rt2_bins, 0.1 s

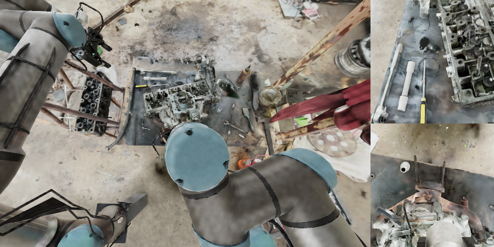R 372 -30 337, 33 7 -94, -21 98 0, 38. L 712 296 295, 6 -48 -88, -99 -13 0, 87. Camera 256 -36 792, 31 -1 -95, 2 -100 2

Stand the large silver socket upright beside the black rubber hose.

0 128 128 128 128 128 128 255 128 128 128 128 128 128 0
